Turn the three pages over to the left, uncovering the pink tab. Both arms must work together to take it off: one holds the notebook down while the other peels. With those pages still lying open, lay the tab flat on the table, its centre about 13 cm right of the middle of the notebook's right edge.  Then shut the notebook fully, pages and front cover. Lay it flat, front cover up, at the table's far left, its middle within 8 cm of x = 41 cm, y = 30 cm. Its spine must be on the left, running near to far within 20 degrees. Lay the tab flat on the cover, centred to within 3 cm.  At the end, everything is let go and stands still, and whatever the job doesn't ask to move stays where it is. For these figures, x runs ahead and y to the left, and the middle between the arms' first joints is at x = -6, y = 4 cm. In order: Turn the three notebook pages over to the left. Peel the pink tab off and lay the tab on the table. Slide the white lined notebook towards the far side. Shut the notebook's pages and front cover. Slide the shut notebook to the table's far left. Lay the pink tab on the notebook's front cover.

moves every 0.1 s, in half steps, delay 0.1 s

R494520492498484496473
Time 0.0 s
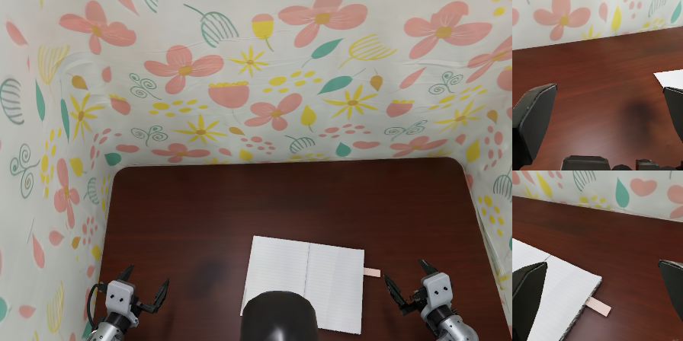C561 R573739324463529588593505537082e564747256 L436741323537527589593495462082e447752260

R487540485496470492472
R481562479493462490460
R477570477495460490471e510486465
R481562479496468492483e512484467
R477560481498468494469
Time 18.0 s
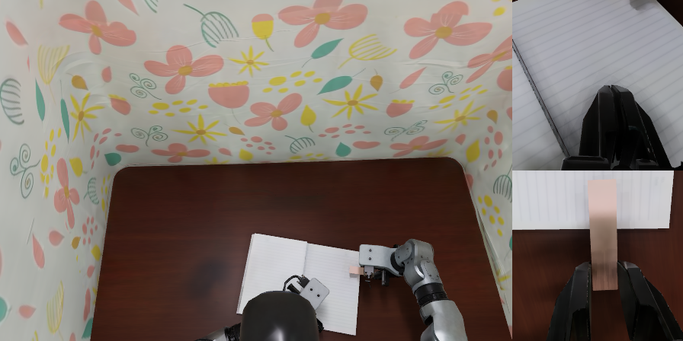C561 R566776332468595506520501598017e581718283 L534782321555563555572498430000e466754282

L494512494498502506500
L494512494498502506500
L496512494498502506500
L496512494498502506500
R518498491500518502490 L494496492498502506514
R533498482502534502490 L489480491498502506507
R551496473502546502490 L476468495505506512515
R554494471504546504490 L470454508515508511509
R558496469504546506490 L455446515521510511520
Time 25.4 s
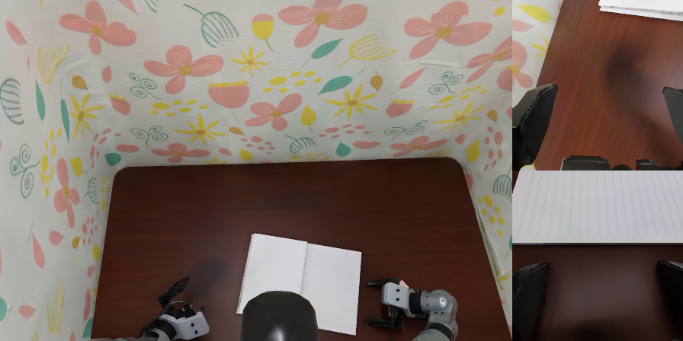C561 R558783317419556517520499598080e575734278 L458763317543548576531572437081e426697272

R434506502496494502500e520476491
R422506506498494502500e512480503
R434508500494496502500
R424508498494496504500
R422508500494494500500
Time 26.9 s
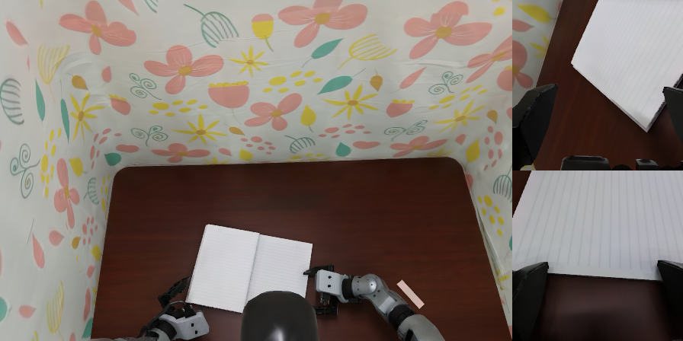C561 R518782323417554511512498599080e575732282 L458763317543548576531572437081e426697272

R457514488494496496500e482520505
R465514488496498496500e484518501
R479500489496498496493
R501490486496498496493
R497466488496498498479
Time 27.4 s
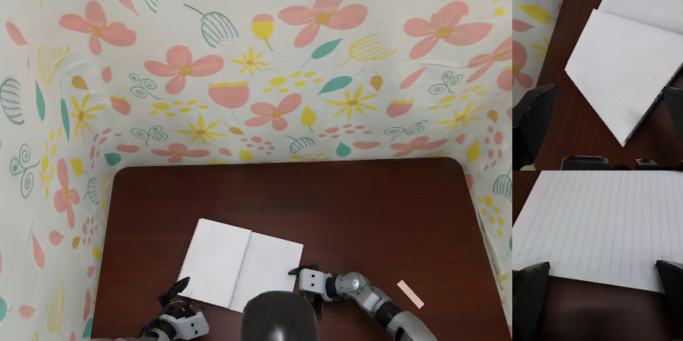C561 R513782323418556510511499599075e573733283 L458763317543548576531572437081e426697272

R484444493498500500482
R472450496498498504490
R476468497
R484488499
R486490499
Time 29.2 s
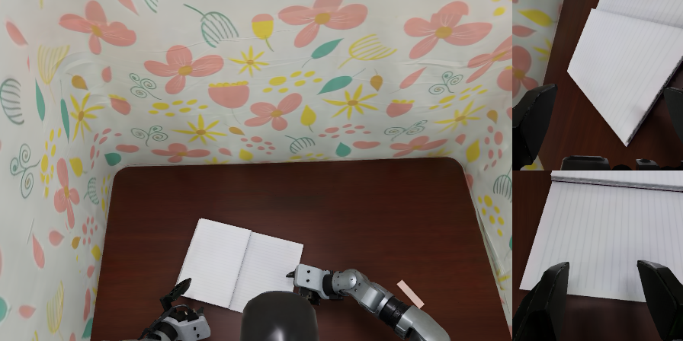C561 R510771323424563515520501598045e574729286 L460765316542546578520579442081e425702270

R448516495488528471491 L539520482528516532500
R454532495488528469495 L543518480528518532500
R466544498488528469500 L543516478524518533500
R476544503490524471500 L537514482522516529500
R490540507493522474500 L529510486519512525500
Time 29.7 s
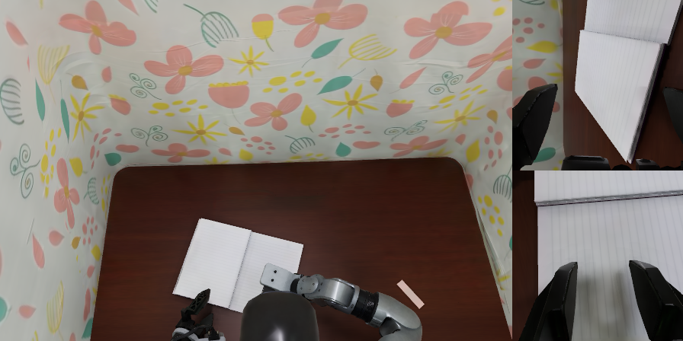C561 R497776323440577523538502592037e564733294 L468770312542542581495590456081e423713265

R500536504497512482500 L518516491511508515500
R508532504499506490500 L512518495504504506500
R508526504 L504518498
R506522500 L502516496
R506520496 L504512496
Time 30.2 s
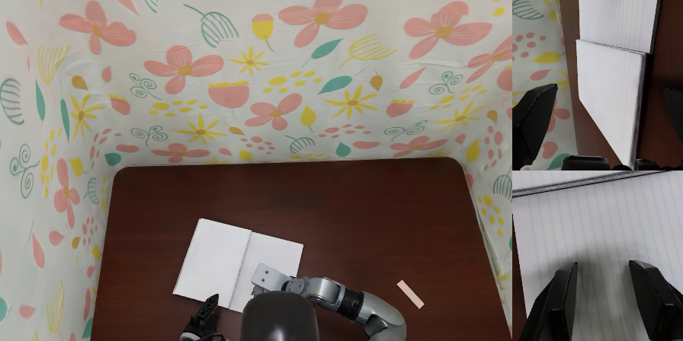C561 R497781323447581526544501590037e558736295 L470773312542541581488591461081e424720262

R506520496 L506510496
R508520498 L504512496
R510522497 L504516494
R512522495 L502516494
R514522493498500494500 L502514492
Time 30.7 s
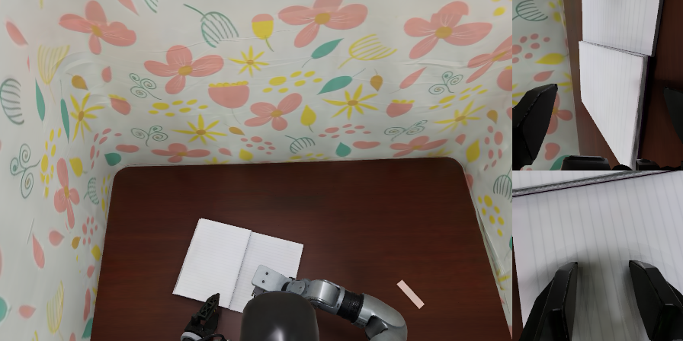C561 R496782324445579526544500590037e559737294 L470773313543536583489593465081e424722262

R516520491498500494500 L500514492494500502500
R516520491496500492500 L499512490494500502500
R516520491496500492500 L499512490494500502500
R516520491495500490500 L499512490492498500500
R516520491496500492500 L499512490492498500500
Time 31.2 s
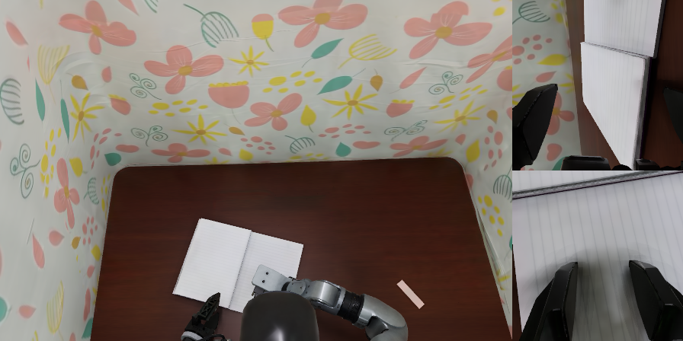C561 R496782324444578527544501590037e559737294 L471773313543536583489593466081e424722262

R516520491496500492500e500510492 L500512492492500500500
R516520491496500492500 L500512492494500502500
R516520493497500490500 L500512492494500500500
R516520491497500490500 L500510492494500500500
R516520491497500490500 L500510492494500500500
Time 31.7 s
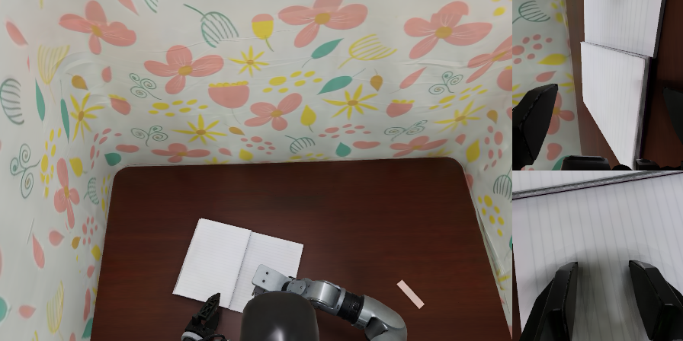C561 R496782324444578526543501590037e559737293 L471774313543536583489593466080e424722262

R516520491496500492500 L500510492494500500500
R515520489496500492500 L500510492492500500500
R516520491496500492500 L500510492492500500500
R516520491496502492500 L500510492492500500500
R516520491496502492500 L500510492494498500500
R516520491496502492500 L506506506494498500500
R516520491496500492500 L515504519494500500500
R515520489496500492500 L513504523494500502500
R515520489495500490500 L505504522
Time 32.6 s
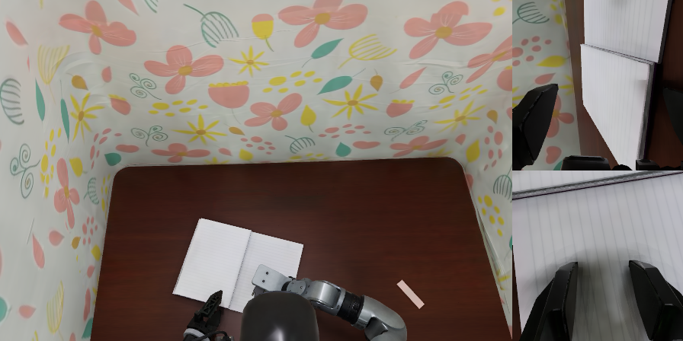C561 R496782324444578526543501590037e559737293 L473774316544537582488593465080e424723263

R516520491497500490500 L489504521
R516520491496500492500 L477504523
R516520491496500492500 L454502533
R516520491496500492500 L434500542
R517520489495500490500 L415496551500494504500
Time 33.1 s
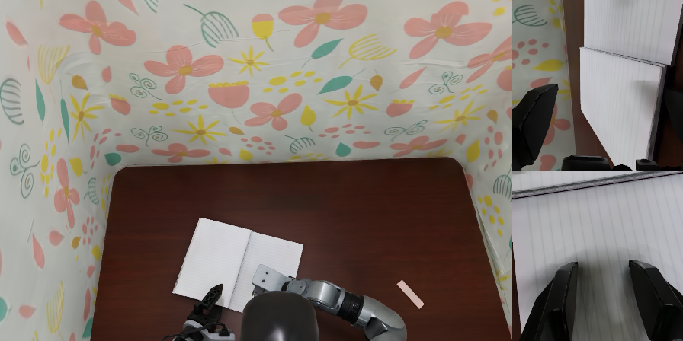C561 R496782324444578527544500590037e559737293 L470774320547538580490592462080e424721265

R515520489495500490500 L411490555500492504500
R515518489496500492500 L423488548500494502500
R513518489496500492500 L448464537499494488500
R513516489496500492500 L472442528499496474500
R524492491498488494519 L497416518500496464500
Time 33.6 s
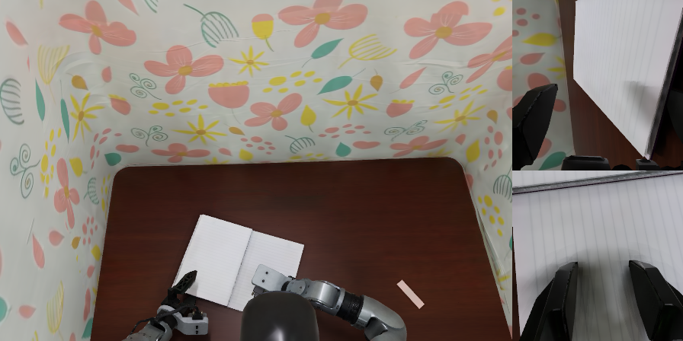C561 R496782324444578527543500590037e561735293 L454772326544544579491589455081e424712269

R532466492500476494519 L517402517503498456500
R560446499504468496530 L535402510503498456500
R567424508508464506520 L548406505503498454500
R569434510509466510518 L552422501504496458500
R561454513509468510509 L550438501504496462500
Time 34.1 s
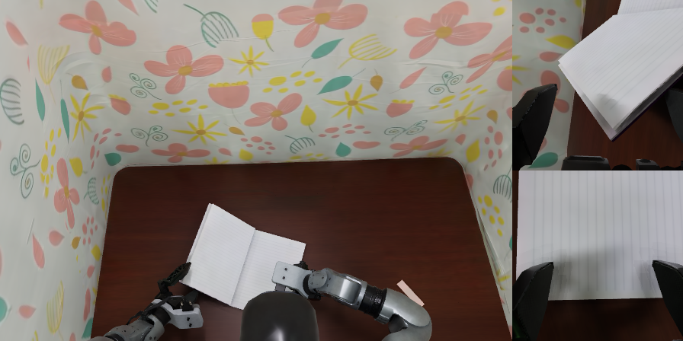C561 R513775324446582517527498596077e570726293 L459757326553534578515586452081e425702271

R557468513509468510505 L548448499504496466500
R559496519510470507500 L550458497502498468500
R557520519512470505500 L554464495502498468500
R547528517510472505500 L550470495502498472500
R529514516510482503500 L552478495502498470500
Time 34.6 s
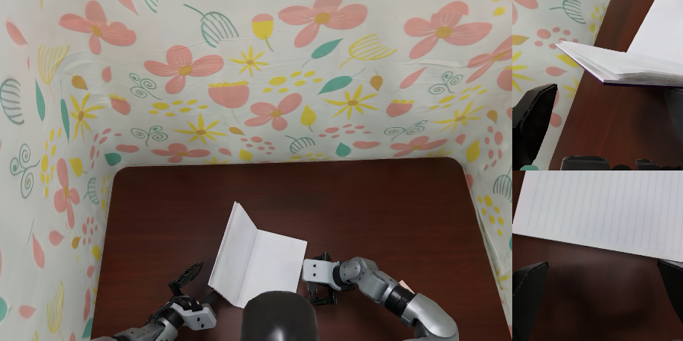C561 R526776326440580507507496600081e577720288 L470752323558524578534579450081e425704270

R511500511508490504500 L556486493500496466500
R496492506504494504500 L564496490500498460500
R494492504 L564506490500498462500
R494490506 L523510489494488470500e500564468
R494488506506498502500 L479514487487478481500e500522470
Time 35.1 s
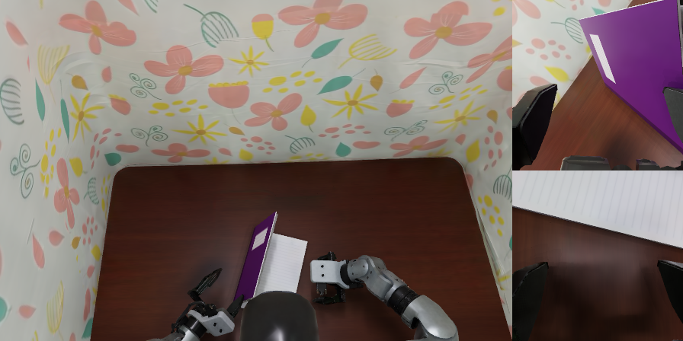C561 R528778327439579506504495600081e577721287 L481755319560513579556563447081e423715267

R494490506 L451510489485470483500
R496492504 L452500497489468479500
R498496506 L451508491485466479500
R500496504 L453512487483466479500
L453516483481464479500
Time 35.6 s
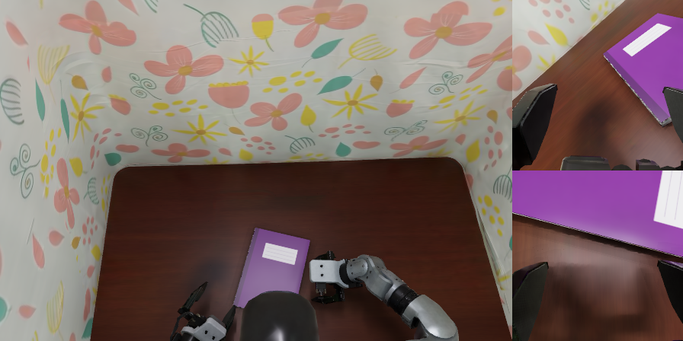C561 R527777327439579507503493600081e577721287 L472761314544522587573547451081e423717262

L451518483481464479500
L453520481481464479500
L453520481481464479500
L453522479479464479500
L453522479479464479500
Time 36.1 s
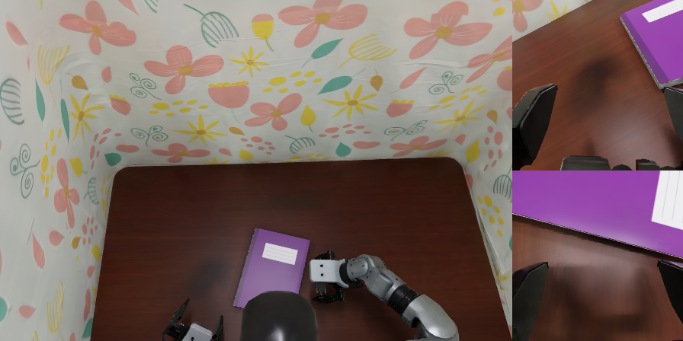C561 R527776327439579507503493600081e578721287 L462767308527533590589528463081e423716259

L451524479479464479500
L451526479479464481500
L467516488487476487500
L471514488487478489500
L471514488487478489500
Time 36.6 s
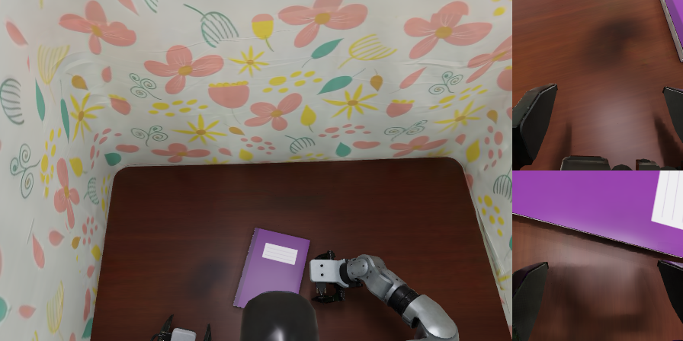C561 R527776327439579507503493600081e578721287 L454772303514544589597513479081e424716257

L469516484485476489500
L477508491492482492500
L482506493494486494500
L484506495494486494500
L482508493494486496500
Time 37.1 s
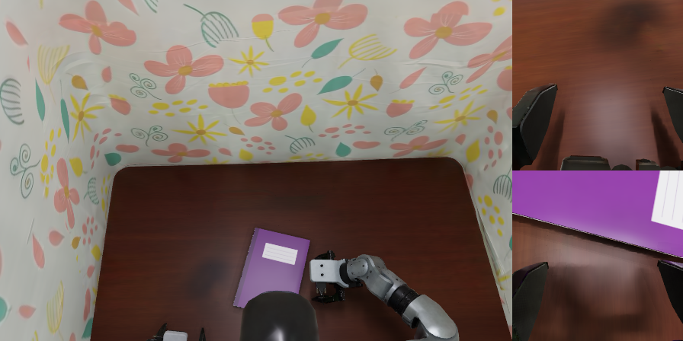C561 R527776327439579507503493600081e578721287 L450775300507551586599505489081e424715256

L484508493494488496500
L484506495494488496500
L484506495494488496500
L484506493494488496500
L488504497496490496500
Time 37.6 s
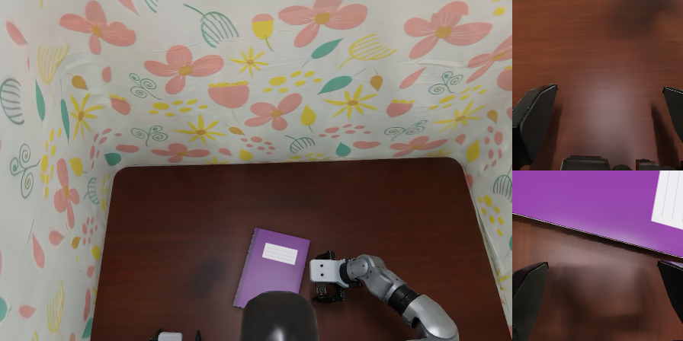C561 R527776327439579507503493600081e578721287 L448777298504555583600501495081e424715256

L492500498498494498500
L494498500
L494498502
L494498502
L494498502
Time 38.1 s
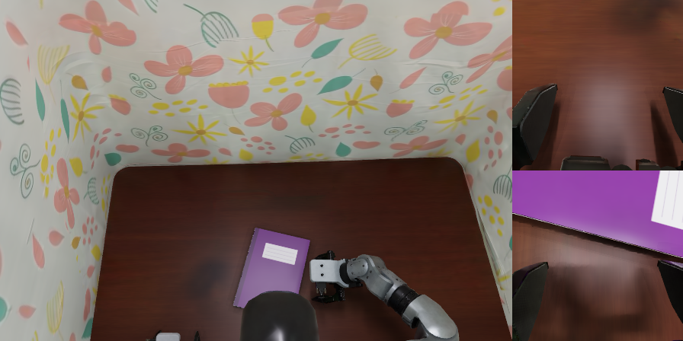C561 R527776327439579507503493600081e578721287 L447777298503556583600500496081e424715256

L496498502
hold
hold
hold
hold
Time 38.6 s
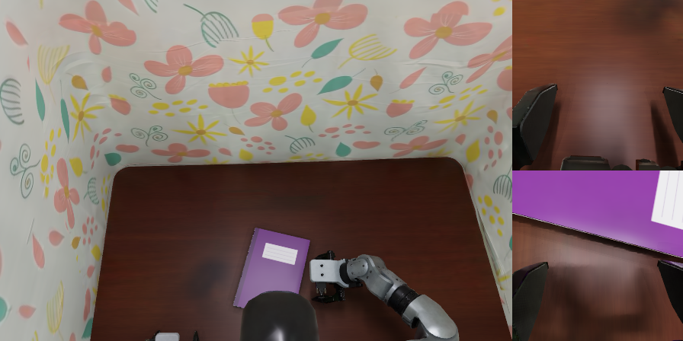C561 R527776327439579507503493600081e577722288 L447777298502556583600500497081e424715256

R505518518
R512536537
R494538532
R475528513
R446516499
R428510500
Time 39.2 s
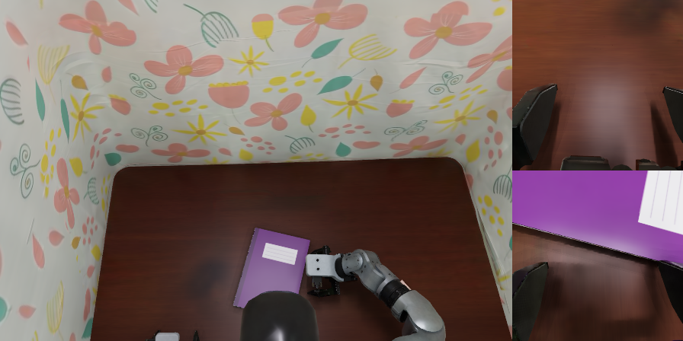C561 R524781333438578509503491600081e572725292 L447777298502556583600500497081e424715256

R430508494
R429510490
R427510490
R433510488496496498500
R431512486494496498500
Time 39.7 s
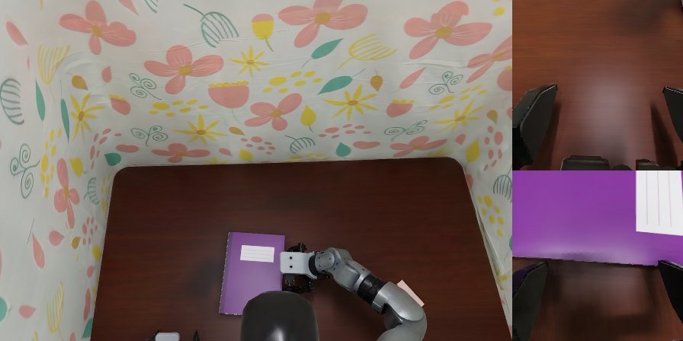C561 R507780334438578510503490599081e564728297 L447777298502556583600500497081e424715256

R427512488494498498500e447526517
R433512490e447524513
R438510494
R434512494496500494500
R435512492
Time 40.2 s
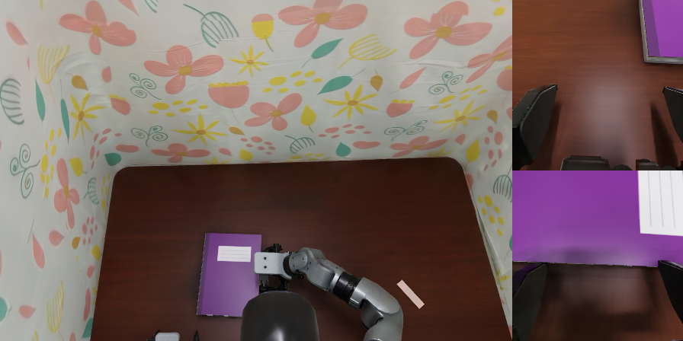C561 R492780334437577509503491600081e553731300 L447777298502556583600500497081e424715256

R435512492
R431512492
R435512492
R437514492 L502510502
R432514494 L504520504500498500500
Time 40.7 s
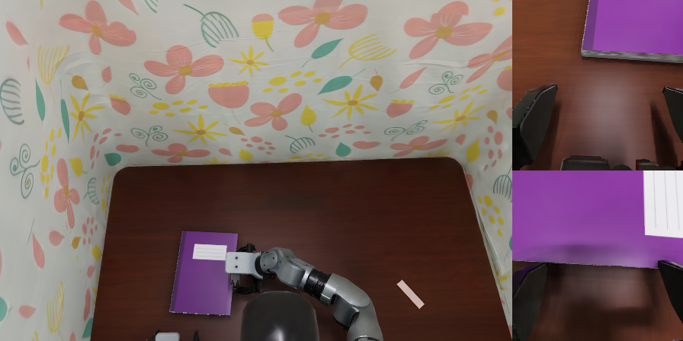C561 R477780334438578509503491600081e539731303 L447777299502555583600500498081e424716255

R435514490 L502524502
R455514491 L502530498498498504500
R470514494 L504534498
R495504490 L503526520
R521496487 L498514540
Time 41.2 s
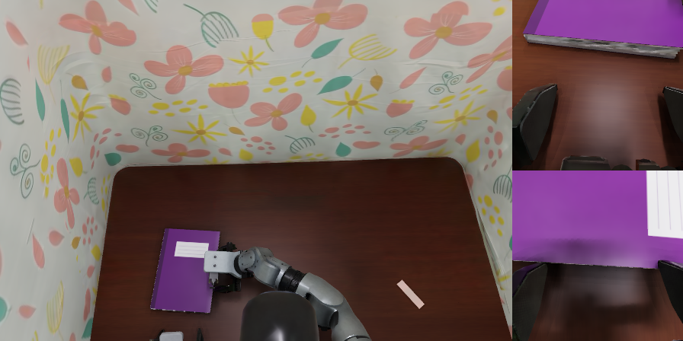C561 R466780335438578509503491600081e531730303 L449782301500554584600499500081e425721254

R551486485496498498492 L499508554496494502500
R555474483498494500492 L505504560496488500500
R563468482498494500495 L510504562496484500500
R557474477498502502494 L504504568496490502500
R553480473498512506494e565524476 L500504576
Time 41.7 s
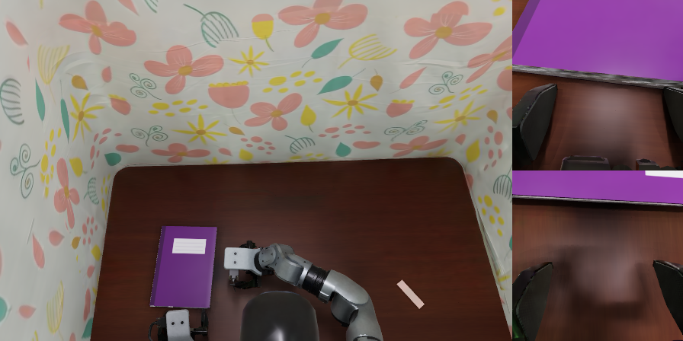C561 R483777335440580510506492599071e544731303 L450783315495555583600500506081e425725259

R535486476498512506500e545526473 L496504562
R543482486502512506493 L493504554
R558482491504514504493 L491504555
R571484486504516504500 L489504561e507518518
R545484483502510506500 L489502547e507516512
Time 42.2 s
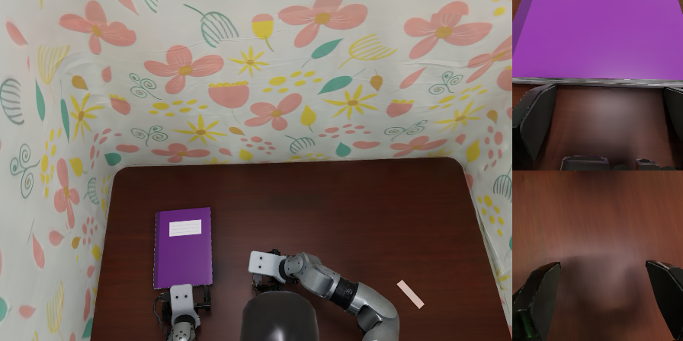C561 R497775332440578518519493598062e557734296 L451783328495555583600500507081e427729265

R545484483500508506494 L489502547
R553486483500510508494 L487502553
R571488482500516506500 L490502563
R547484485502510508500 L489502545
R545482487502510508494 L487502545
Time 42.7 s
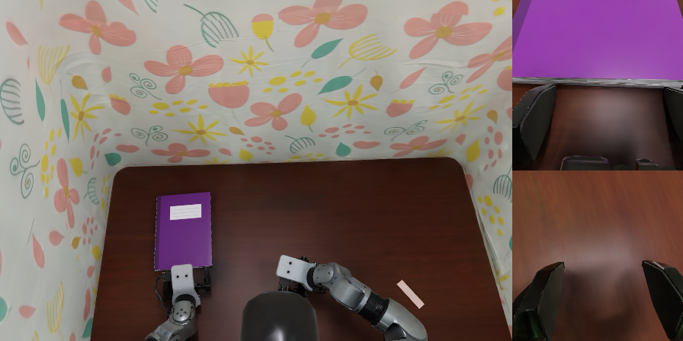C561 R512774329440577524530493595057e570733287 L450783339495555583600500506081e429733270

R553486487502512508494 L487502551
R569488484500514506500 L488502563
R547486489502510506500 L487504547
R547486489502510508493 L486504531
R555490485500512508493 L487502521
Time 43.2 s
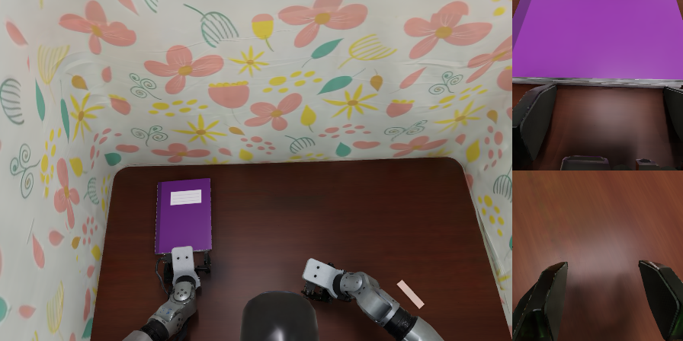C561 R525772326441575531540493591049e578730276 L449783349495555583600500506081e431735276

R573490484500516506500 L489502523
R550486491502510506500e515490453 L491502519
R550488493504510508494e511492453 L492498504
R560492493504514506494 L494494492
R582494489502518504500 L497492486
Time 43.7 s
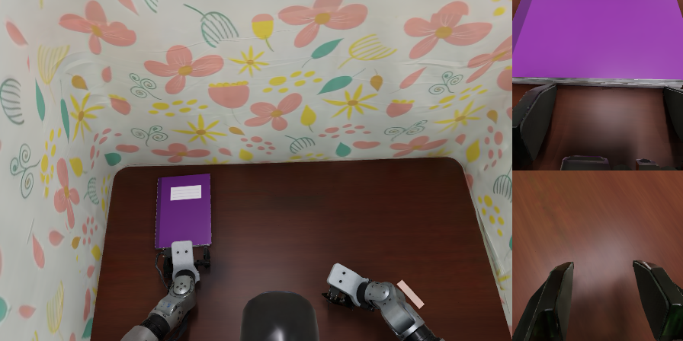C561 R540772323443573538550495586040e582726265 L449783351495555583600500506081e431735277

R560492495502512504500 L497490490
R558492495502512506500 L503468490
R566496490500514506500 L505444488
R581500485500518506500 L511424487
R562496492502514504500 L512434497e487478489
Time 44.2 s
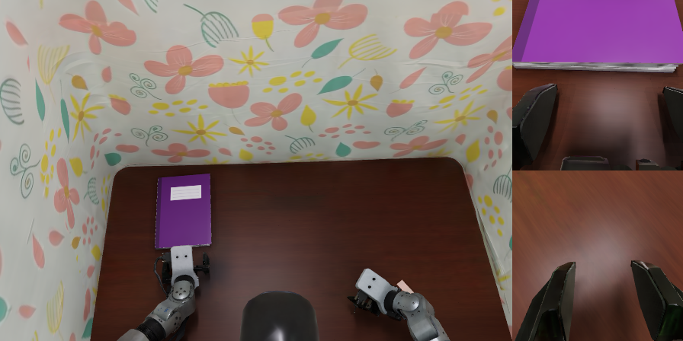C561 R555771320446571544560496580040e584723257 L449778346494558581600502507081e429732275

R564498492502514504500 L508460504e496494492
R569502488500516506500 L503476510
R585506483498520506500 L499480514506500500500
R563504486498516506500 L497484512
R563506486498516506500e493514488 L497486510
